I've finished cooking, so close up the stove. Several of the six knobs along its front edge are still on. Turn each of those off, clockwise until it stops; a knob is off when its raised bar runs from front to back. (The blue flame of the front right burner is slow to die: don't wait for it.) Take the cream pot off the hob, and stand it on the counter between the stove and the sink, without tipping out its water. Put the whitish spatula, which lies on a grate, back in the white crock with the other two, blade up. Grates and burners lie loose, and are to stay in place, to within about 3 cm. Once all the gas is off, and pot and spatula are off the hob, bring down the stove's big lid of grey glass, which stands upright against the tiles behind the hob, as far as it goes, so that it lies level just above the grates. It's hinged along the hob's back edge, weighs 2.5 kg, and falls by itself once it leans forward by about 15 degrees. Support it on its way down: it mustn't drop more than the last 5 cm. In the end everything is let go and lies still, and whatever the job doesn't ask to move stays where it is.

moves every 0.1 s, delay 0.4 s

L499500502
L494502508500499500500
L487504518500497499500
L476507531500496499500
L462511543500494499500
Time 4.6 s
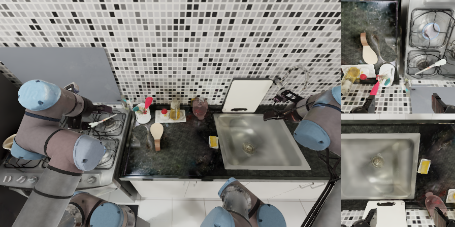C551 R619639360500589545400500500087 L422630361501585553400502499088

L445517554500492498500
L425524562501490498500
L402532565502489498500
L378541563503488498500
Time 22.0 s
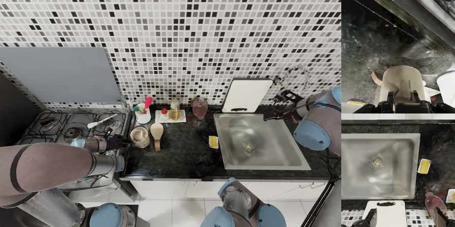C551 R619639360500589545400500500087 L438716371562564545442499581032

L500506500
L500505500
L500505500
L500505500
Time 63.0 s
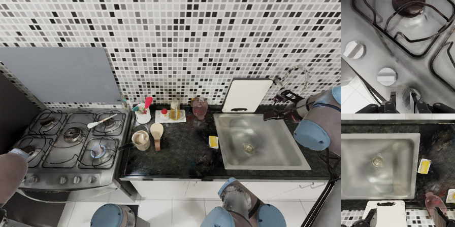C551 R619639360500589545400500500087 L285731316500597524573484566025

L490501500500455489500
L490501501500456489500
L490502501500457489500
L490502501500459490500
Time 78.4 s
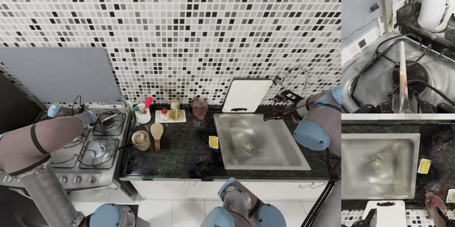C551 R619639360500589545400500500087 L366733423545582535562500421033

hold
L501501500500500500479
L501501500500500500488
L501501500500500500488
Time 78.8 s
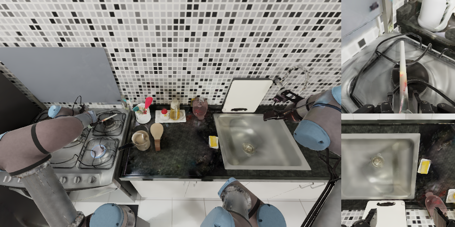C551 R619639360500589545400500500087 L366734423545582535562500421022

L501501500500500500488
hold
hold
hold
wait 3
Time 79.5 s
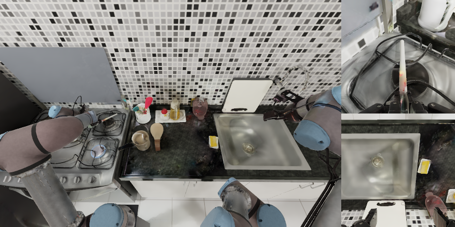C551 R619639360500589545400500500087 L367734423545582535562500421012

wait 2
L501491499
L502482499
L505471500495494498490
L508462501490487496490
L512459502486482494490
L514459502483478493490
L517461503481476493490
L519462503481475492490
L522464503480474492490
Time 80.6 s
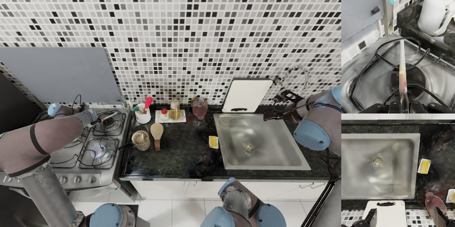C551 R619639360500589545400500500087 L368728423545583534567494426012

L524465504480474492490
L526467504480474492490
L527467505480474492490
L529468506480474492490
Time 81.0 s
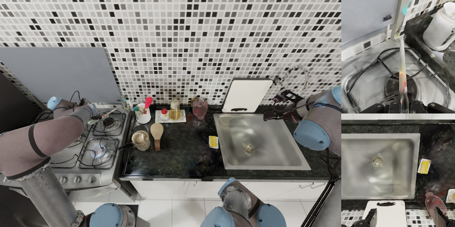C551 R619639360500589545400500500087 L373720423544585529579478443012

L530469506480474492490
L532469507480474492490
L533470507480474492490
L535470508480474492490
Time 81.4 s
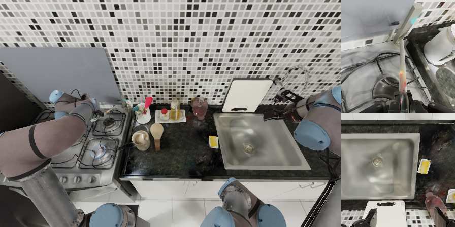C551 R619639360500589545400500500087 L379713424545586524587464466013

L536471509480474492490
L537471510480474492490
L537471510480474492490
L534474509482477493490
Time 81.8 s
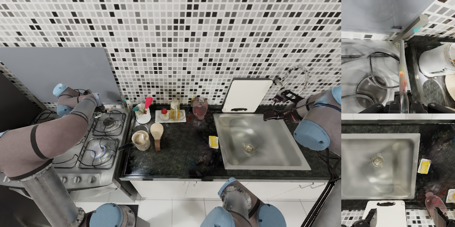C551 R619639360500589545400500500087 L387707426546587519589454492013

L530477508485481494490
L526480508487483495490
L523482507489486495490
L521483507489486496490
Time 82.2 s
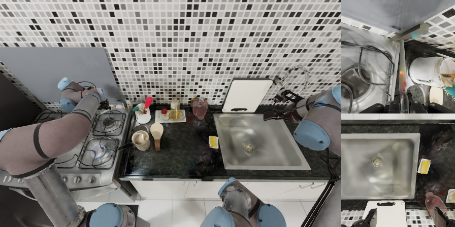C551 R619639360500589545400500500087 L396701428549586514584449520013

L521483507490487496490
L520484507490487496490
L520484507490487496490
L520485507490487496490
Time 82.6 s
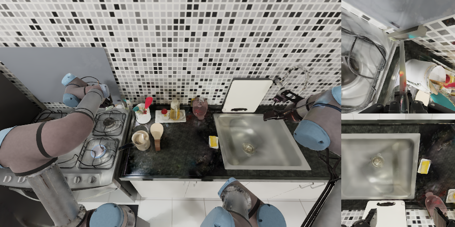C551 R619639360500589545400500500087 L402697430551585512578449537013

L521485507490487496490
L521486508490487496490
L521487508490487496490
L516490506493490496490
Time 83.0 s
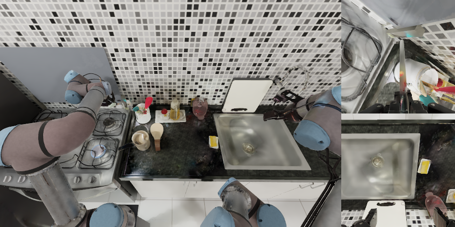C551 R619639360500589545400500500087 L407694431552585510571450549013

L516490506493490496490
L516489506492490496490
L518488507491489496490
L519488508491488496490
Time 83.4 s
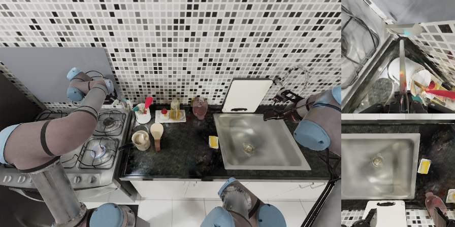C551 R619639360500589545400500500087 L411691433554584509565452559013

L516490506493491497490
L516490507493491497490
L517490507492490497490
L518489508491489497490
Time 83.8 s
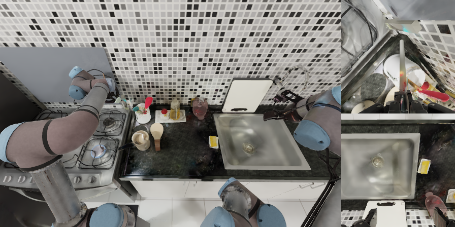C551 R619639360500589545400500500087 L416689435556582508557455569013

L519488508491488496490
L516490506493491497490
L516490507493490497490
L517489507492490497490
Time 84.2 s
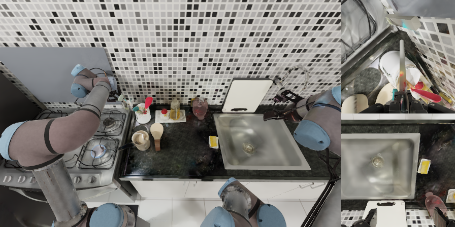C551 R619639360500589545400500500087 L420687436558581507549458576013

L518489508491489496490
L519488509491488496490
L516490507493491497490
L516490507493491497490
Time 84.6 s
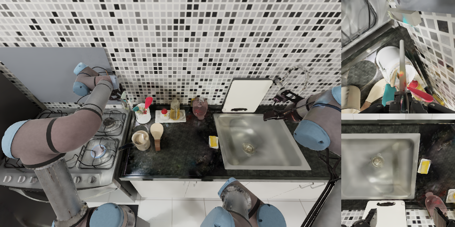C551 R619639360500589545400500500087 L423685438559580507542461582013

L517490507492490497490
L518489508491489496490
L519488509491488496490
L516490508492490497490
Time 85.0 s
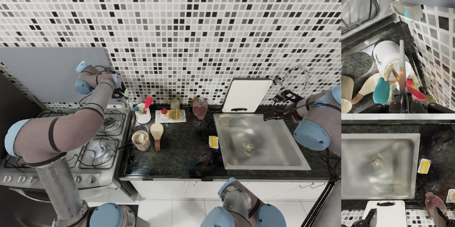C551 R619639360500589545400500500087 L428683440561579507533467589013

L516490508492490497490
L517490508492490497490
L518489509492489496490
L519489509491489496490
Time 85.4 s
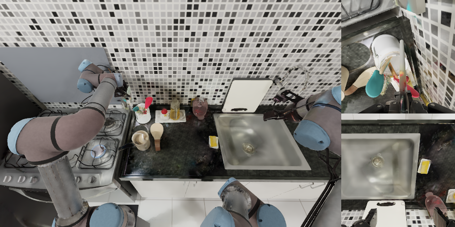C551 R619639360500589545400500500087 L432681442563577507523473593013

L516490508493491497490
L515490508493491497490
L514490508494491497490
L514490508494491497490
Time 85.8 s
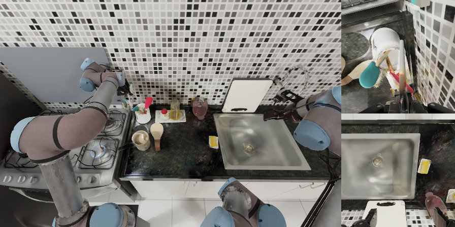C551 R619639360500589545400500500087 L437679444565576507515479597012

L514491508494491497490
L513491507494492497490
L512492507494493497490
L510493506495494498490
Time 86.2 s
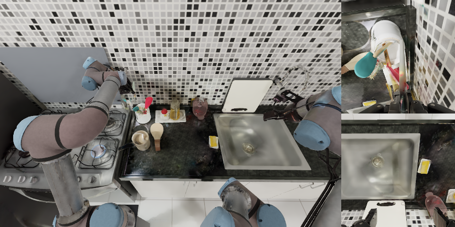C551 R619639360500589545400500500087 L440677445566575507507485599012

L509493506496495498490
L508494505496495498490
L508494505497495498490
L507494504497495499490
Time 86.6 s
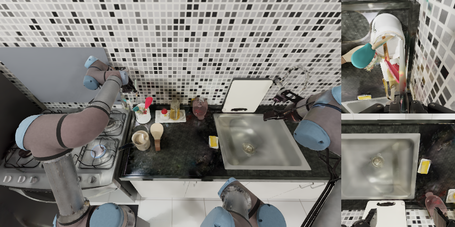C551 R619639360500589545400500500087 L443675447567573508500490599012

L507494504497496499490
L506495504497496499490
L505495504498497499490
L505495503498497499490
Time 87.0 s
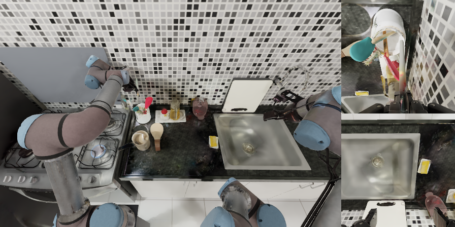C551 R619639360500589545400500500087 L445674448568573508495493600012

L504496503498497499490
L504496503499498499490
L504496503499498499490
L504496503499498499490
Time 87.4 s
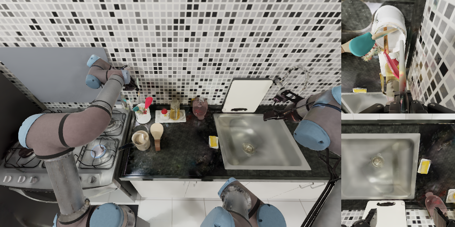C551 R619639360500589545400500500087 L447674449568573508493495600012

L504496502
L503496502499498499490
L503496502499498499490
L503496502498498499490
